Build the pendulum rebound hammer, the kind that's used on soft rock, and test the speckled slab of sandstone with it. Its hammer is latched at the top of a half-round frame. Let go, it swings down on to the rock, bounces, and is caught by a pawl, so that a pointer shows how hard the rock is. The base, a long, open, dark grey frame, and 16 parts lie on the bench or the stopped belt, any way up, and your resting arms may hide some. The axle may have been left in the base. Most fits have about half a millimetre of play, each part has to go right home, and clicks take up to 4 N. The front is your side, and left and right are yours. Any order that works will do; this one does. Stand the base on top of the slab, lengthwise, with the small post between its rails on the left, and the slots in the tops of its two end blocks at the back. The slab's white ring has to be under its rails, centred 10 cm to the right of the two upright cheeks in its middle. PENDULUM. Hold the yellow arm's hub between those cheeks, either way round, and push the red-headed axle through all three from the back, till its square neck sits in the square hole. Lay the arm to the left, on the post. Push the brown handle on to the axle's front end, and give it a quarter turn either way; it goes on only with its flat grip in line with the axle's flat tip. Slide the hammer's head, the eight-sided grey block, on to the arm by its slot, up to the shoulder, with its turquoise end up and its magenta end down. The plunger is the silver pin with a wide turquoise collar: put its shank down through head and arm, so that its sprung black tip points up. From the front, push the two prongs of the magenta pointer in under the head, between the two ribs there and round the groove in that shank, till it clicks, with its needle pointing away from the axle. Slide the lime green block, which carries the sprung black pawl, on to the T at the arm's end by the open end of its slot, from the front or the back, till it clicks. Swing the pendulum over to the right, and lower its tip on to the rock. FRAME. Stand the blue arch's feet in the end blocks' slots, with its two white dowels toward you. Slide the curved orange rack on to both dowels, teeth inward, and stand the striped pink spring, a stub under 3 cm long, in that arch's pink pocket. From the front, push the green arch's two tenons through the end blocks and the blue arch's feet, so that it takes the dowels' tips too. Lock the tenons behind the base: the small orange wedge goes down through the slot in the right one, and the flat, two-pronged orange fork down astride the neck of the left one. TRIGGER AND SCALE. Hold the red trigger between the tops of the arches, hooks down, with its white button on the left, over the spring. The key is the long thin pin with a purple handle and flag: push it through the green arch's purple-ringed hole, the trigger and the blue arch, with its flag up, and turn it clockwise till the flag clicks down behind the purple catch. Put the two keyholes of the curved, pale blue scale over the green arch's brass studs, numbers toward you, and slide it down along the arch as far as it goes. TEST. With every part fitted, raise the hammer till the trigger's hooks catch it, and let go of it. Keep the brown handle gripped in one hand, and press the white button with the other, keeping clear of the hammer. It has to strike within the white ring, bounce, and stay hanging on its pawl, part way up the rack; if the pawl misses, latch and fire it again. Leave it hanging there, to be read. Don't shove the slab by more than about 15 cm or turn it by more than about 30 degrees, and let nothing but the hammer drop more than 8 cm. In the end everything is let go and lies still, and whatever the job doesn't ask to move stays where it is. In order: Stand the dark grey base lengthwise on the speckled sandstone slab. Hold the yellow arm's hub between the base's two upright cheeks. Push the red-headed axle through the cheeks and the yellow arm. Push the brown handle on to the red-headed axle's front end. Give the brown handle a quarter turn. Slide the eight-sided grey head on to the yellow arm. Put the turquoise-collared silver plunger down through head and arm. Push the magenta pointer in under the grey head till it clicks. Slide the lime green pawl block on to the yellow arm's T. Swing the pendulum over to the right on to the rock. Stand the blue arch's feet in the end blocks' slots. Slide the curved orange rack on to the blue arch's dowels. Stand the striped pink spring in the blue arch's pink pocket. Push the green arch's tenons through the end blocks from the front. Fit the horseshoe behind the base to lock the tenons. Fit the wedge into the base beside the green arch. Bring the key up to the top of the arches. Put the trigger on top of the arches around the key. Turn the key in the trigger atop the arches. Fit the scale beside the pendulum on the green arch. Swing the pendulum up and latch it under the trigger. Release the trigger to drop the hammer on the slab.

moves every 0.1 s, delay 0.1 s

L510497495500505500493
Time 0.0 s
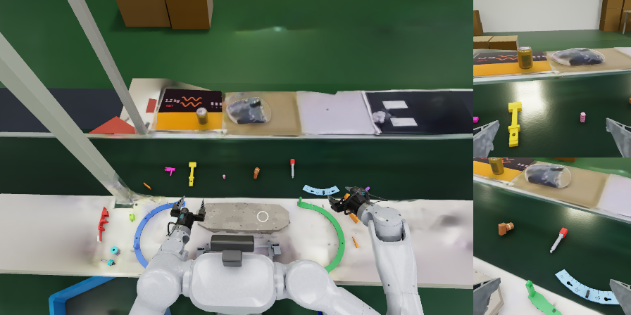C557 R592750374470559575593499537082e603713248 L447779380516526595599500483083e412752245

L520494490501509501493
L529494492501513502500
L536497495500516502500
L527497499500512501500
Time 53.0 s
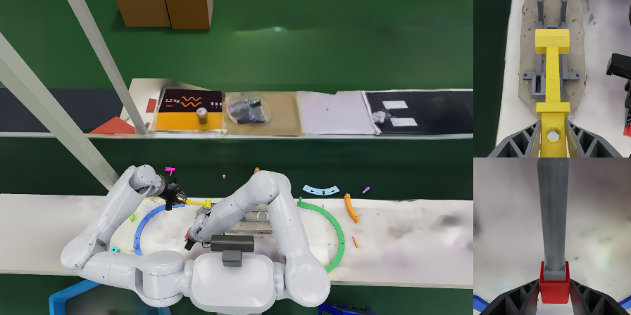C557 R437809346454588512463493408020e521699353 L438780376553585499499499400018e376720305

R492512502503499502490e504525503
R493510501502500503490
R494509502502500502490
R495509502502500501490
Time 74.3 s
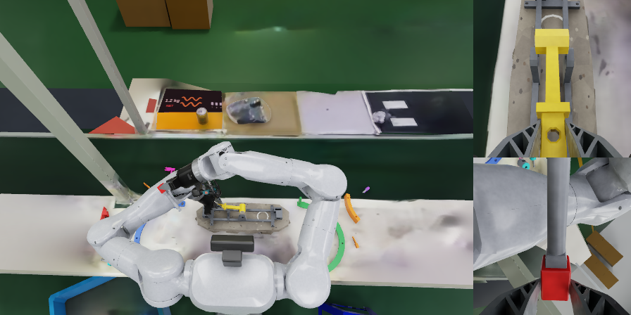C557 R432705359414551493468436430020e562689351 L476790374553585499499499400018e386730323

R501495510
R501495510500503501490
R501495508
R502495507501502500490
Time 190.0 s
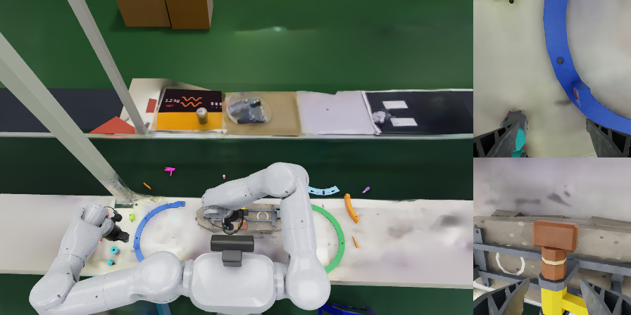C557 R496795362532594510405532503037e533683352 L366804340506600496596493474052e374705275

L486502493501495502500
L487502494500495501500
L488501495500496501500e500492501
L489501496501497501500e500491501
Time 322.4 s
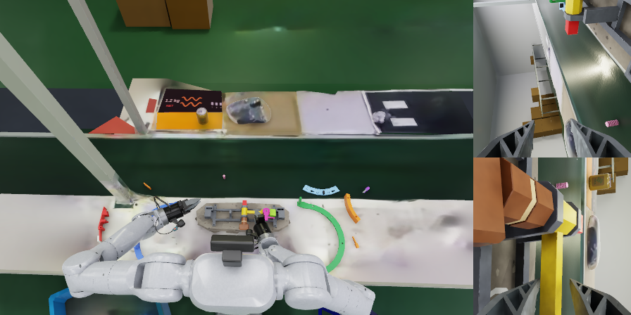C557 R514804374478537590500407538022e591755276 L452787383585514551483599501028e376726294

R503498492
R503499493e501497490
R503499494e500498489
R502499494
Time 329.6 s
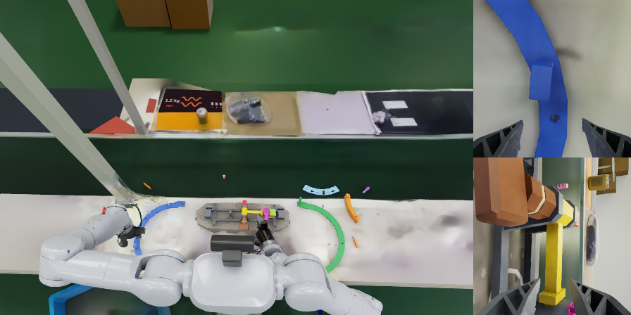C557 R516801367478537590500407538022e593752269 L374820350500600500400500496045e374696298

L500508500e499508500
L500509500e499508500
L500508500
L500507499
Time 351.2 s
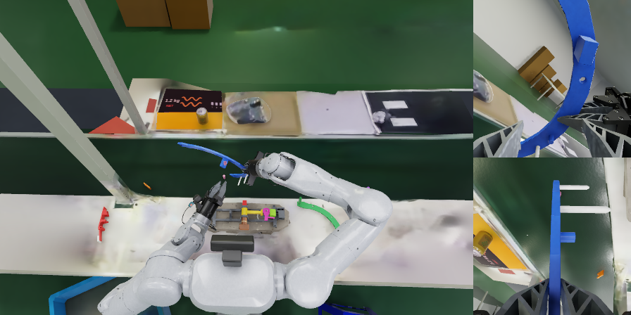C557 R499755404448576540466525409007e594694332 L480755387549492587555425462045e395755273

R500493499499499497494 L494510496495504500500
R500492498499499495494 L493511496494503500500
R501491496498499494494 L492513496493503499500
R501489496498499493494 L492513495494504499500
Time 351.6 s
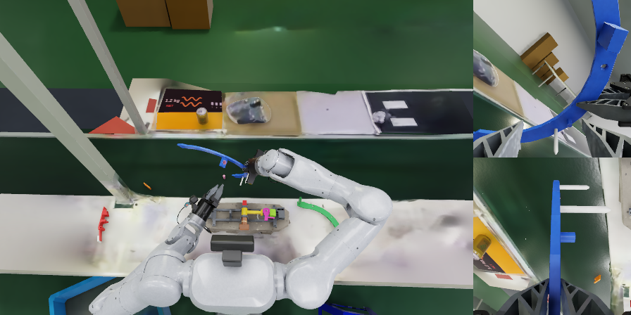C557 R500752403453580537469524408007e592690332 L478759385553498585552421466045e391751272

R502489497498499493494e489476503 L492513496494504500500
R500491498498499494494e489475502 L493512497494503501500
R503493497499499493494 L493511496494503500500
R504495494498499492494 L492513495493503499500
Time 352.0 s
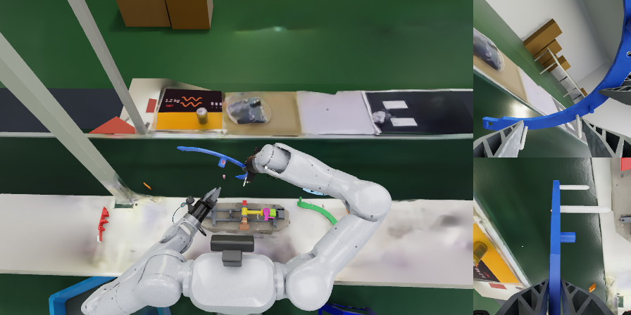C557 R501749401460585534472524407007e589683333 L475763383558504582549418470045e387746272

R504495493498498492494 L491514496493503500500
R503495494498498492494e486474499 L491514496493504500500
R503496495498499494494e486472497 L492512496494503500500
R505496495498499493494 L492512496494502501500e497493497
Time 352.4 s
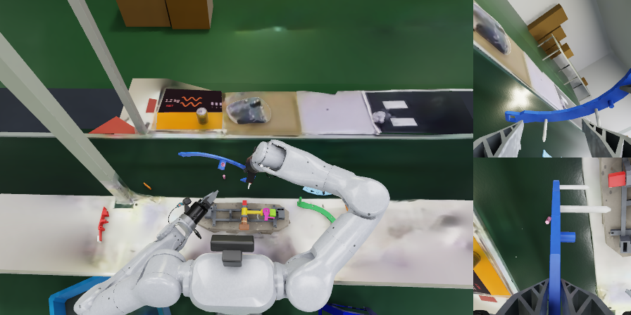C557 R502747398467589530476523406007e585676333 L472768382561511578547415476045e384742272

R506498493498499492494 L493512496493503500500e497493497
R506499492498499492494 L491513496493503500500
R506500491497499492494e483475495 L490514496493503500500
R505500492497499494494e481472493 L492512496494503500500
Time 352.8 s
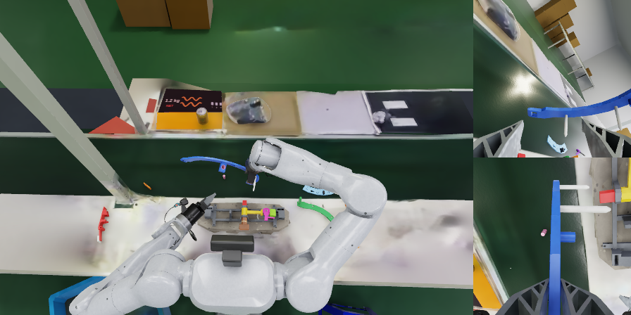C557 R504747395475593526479521404007e581669332 L469772380565518574545413482045e383738271

R506499494499498493494 L492512497494502500500
R507500493498498492494 L492512496493502500500
R507502490497499492494 L491513496493503501500
R507502491497499492494e478477493 L491513496493503501500
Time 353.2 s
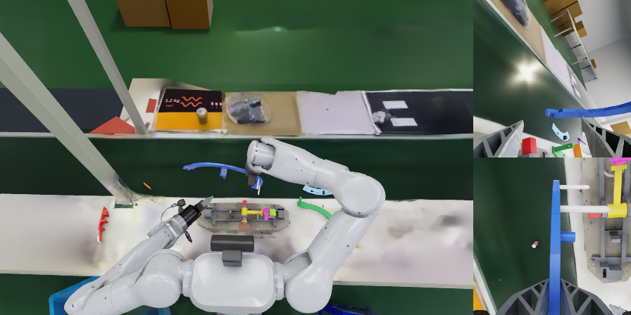C557 R506746391484596522484520403007e575661330 L466777378568525569544411488045e381735272

R506502492497499493494e476475491 L492512497494502500500
R508501494498499492494 L492511496494502500500
R507502493498499493494 L492512495493502500500
R507504492497499493494e478484494 L491513495492502501500
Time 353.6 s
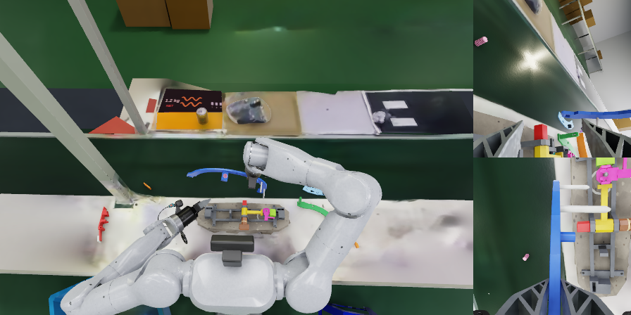C557 R508747388492598518487517402007e567655328 L463781376570531564544410495045e379732274

R507504491496499492494e473482493 L491514496492502501500
R507502494498499492494 L492512497494502501500
R505504495498499493494 L492511497494502501500
R506506493497499493494 L491511497493502500500
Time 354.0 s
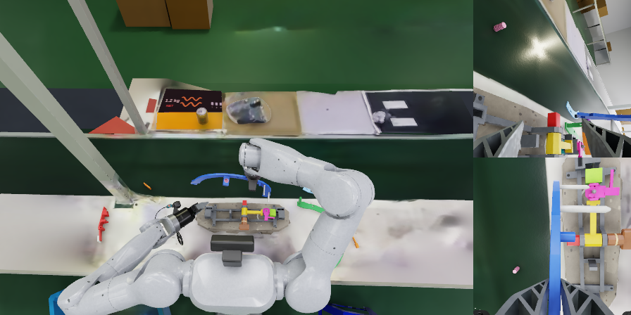C557 R510748385500599513490513401007e559650326 L461786374572537559544410503045e378730275

R506507493496499493494e473490497 L490513496492502501500
R506507494496499493494e470489496 L491513496493502501500
R507506497498499492494 L492510497494501501500
R505507497498499494494 L493510497494501501500
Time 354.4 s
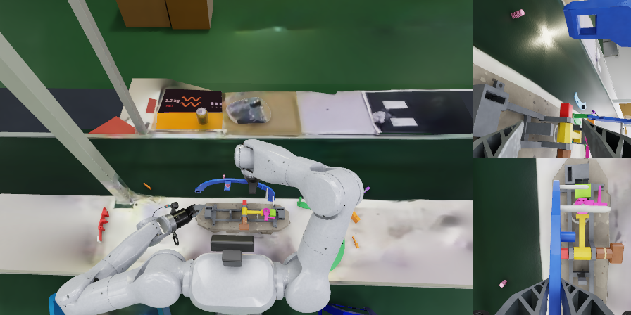C557 R511751382508599509493509401007e552648326 L457790373573543553544411511045e377728277

R504507497497499494494 L493510497495501501500
R504508498497499495494e478498501 L493509498495501501500
R503507498497500495494e477497499 L495508497495501501500
R505505499498500495494 L495507498496501501500e501502501
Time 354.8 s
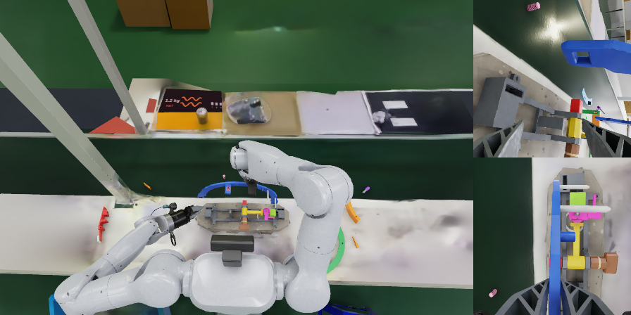C557 R512753380514599504495505400007e546648327 L455793372574547549545412516045e376727278

R503505499499500496494 L496507498496501500500e501503500
R503506499498500496494 L496506499497500500500
R503506498498500497494 L496506498497501500500
R503505499499500497494e486499499 L497506497497501500500
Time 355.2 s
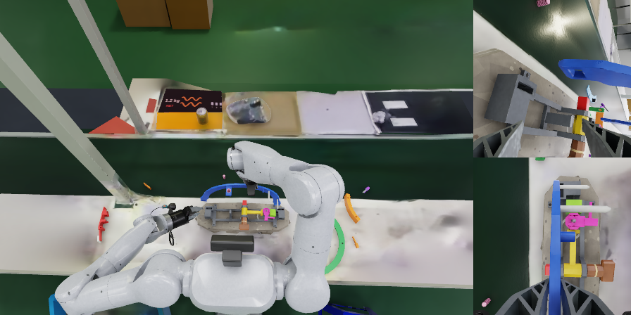C557 R512755380518598503496503400007e541648327 L454795371574549545546413519045e376727279

R503504499e486498497 L497504500
R503503500499500497494 L498504499498500501500
R503503500 L497504498497500501500
R503505500499499498494 L497505498497501501500
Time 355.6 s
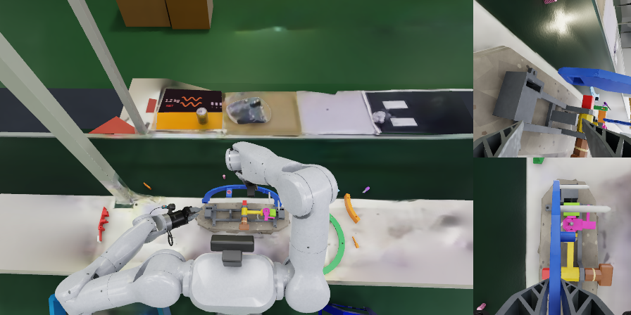C557 R513756380521598501496502400007e537648327 L453797370574551544546414522045e376727280

R503506499499499497494 L496505498497501501500
R503506499499500497494 L497505498497500500500
R503506499 L497505498497500500500
R503506499498500498494e489502501 L497506498497501501500
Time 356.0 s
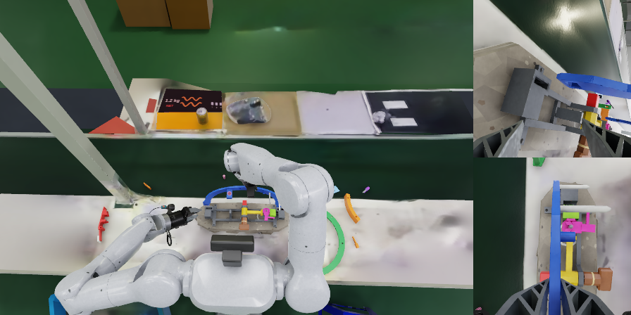C557 R513758379523597501498502400007e535649328 L452798369574553541546415525045e376727280

R503506498498500497494e487502501 L496505499497501501500
R503504500 L497504499
R502502500 L498503499
R502501500 L500502499
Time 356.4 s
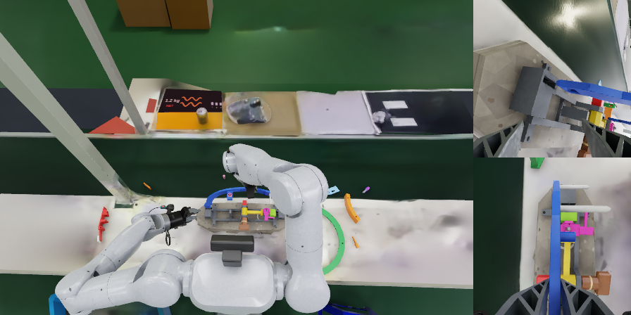C557 R513759379525597499498500400007e533649328 L451799369574554540547416526045e376727281

R502501500
R502501500
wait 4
R500502501
R500504501
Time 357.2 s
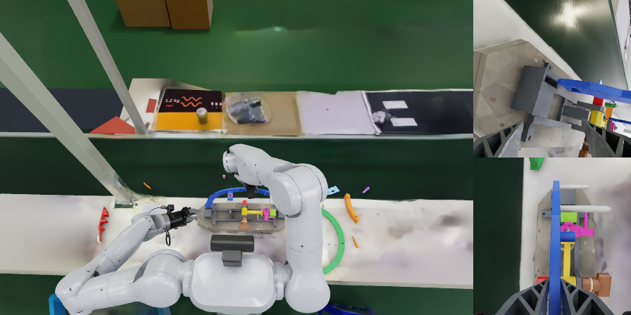C557 R514759379526597499498500400007e533649328 L451800369574554539547416526045e376727281

R500505500
R500505500
R500504500
hold
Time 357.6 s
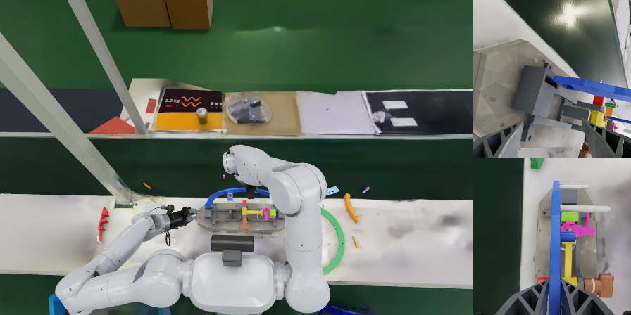C557 R514761379526597499498500400007e533650329 L451800369574554539547416526045e376727281

hold
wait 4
R500502500
R500503500
R500504499
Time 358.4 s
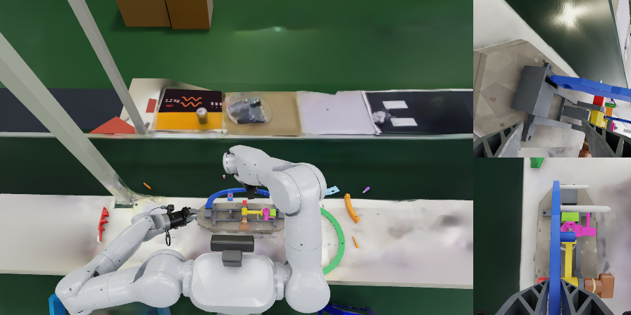C557 R514762379525597499498500400007e532651330 L451800369574554539547416526045e376727281

R500504499
R500505499
R500505499
R501505499
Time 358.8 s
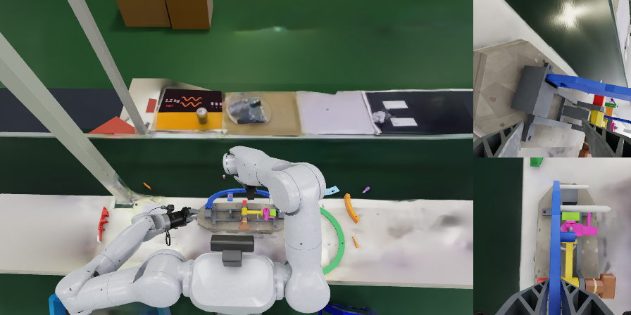C557 R514763379525597499498500400007e532651331 L451800369574554539547416526045e376727281

R501505499
R500505500
R500505500
R500505500
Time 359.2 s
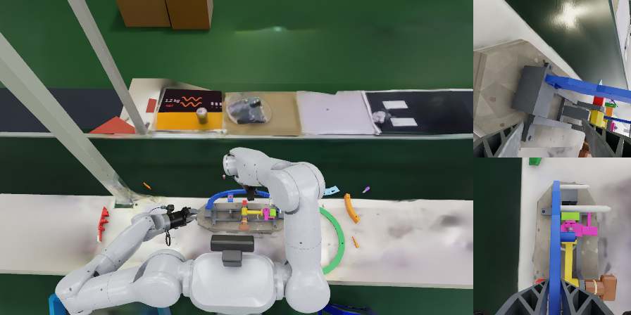C557 R514765379526597499498500400007e532652332 L451800369574554539547416526045e376727281

R500504500
R500504500
R500505500
R500504500
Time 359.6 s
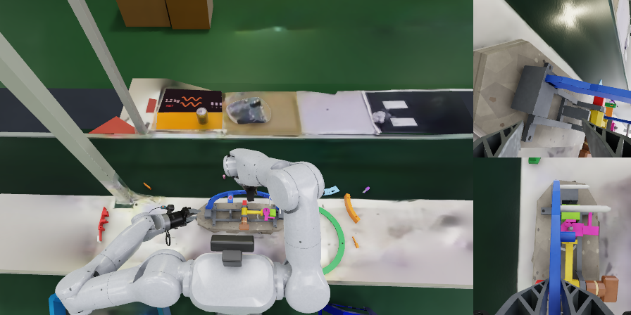C557 R514767379526597499498500400007e532653332 L451800369574554539547416526045e376727281

R500504500
R500504500
R500504500
R500503500
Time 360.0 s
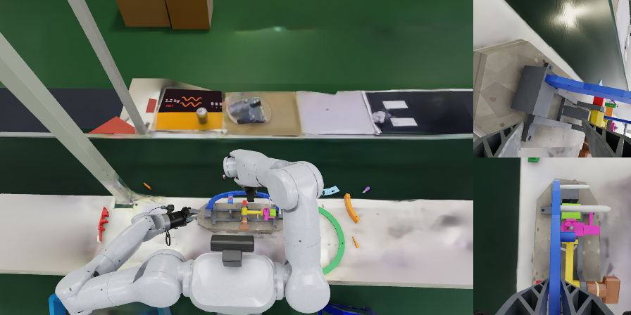C557 R514769379526597499498500400007e532654333 L451800369574554539547416526045e376727281

hold
hold
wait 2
R500500500500500500514
R500500500500500500508
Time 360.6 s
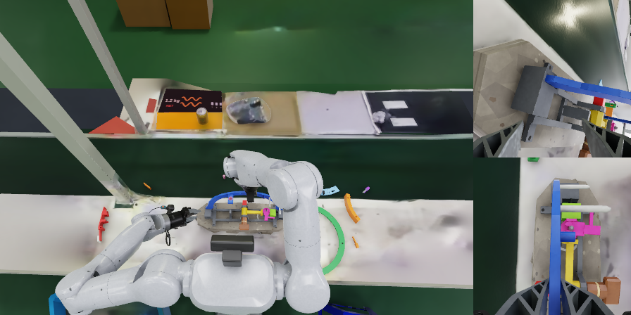C557 R514769379526597499498500400008e532654333 L451800369574554539547416526045e376727281

R500500500500500500505
hold
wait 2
R499494500
R497488500
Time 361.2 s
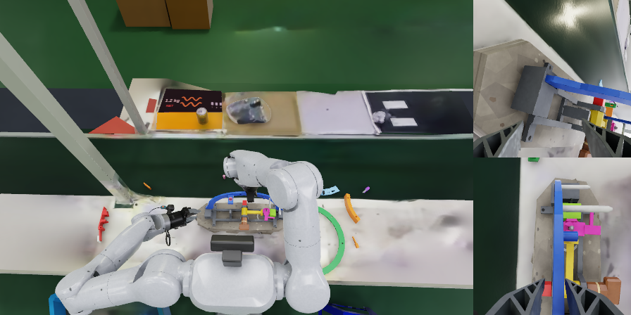C557 R514768379526597499498499400015e532653333 L451800369574554539547416526045e376727281

R496485501
R495485501
R495485501
R495485501
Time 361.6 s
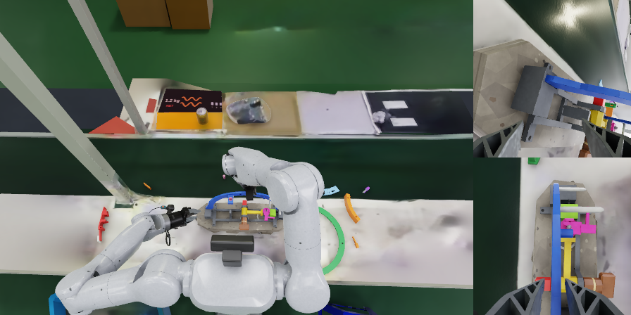C557 R512763379526597499497499400015e532651331 L451800369574554539547416526045e376727281

R502487501501502500500
R508489501502504500500
R512490501501505501500
R511491501501505501500
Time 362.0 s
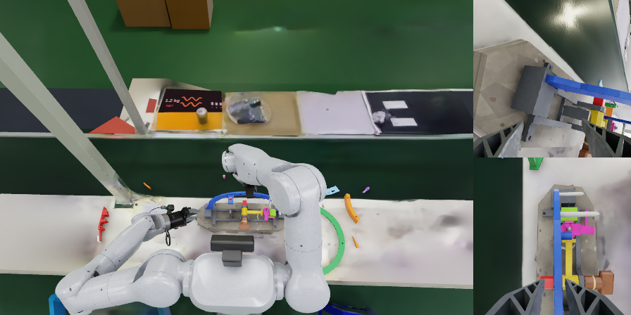C557 R514759379525597499493501400015e532649328 L451800369574554539547416526045e376727281

R512494501501505501531e500494492
R514497500501505501531e500494492
R517498501502504499520
R515499500502504500500
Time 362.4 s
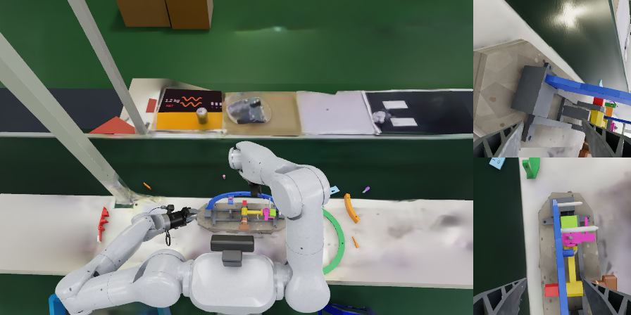C557 R520757380525597499487503401045e534647326 L451800369574554539547416526045e376727281

R515498500501505501500
R515498500501505501500
R515498500501505501500
R512499499501504501500
